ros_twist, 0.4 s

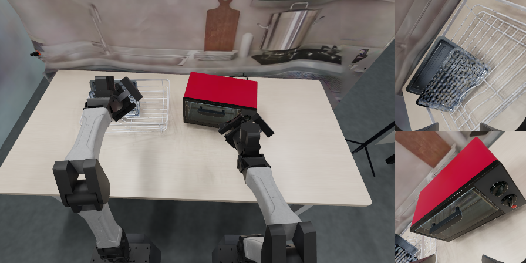R 410 -155 198, 92 6 -38, -23 -69 -69, 67. L 508 307 206, 73 6 -68, -51 -61 -61, 59. Camera -80 -25 892, 57 -2 -82, 1 -100 3

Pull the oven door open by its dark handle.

right_twist: {linear: {x: 0.058, y: 0.050, z: -0.019}, angular: {x: 0.52, y: -0.26, z: -0.31}}
right_gripper: {position: 0.069}
left_twist: {linear: {x: 0.130, y: 0.060, z: -0.017}, angular: {x: 0.50, y: 0.04, z: -0.47}}
left_gripper: {position: 0.059}
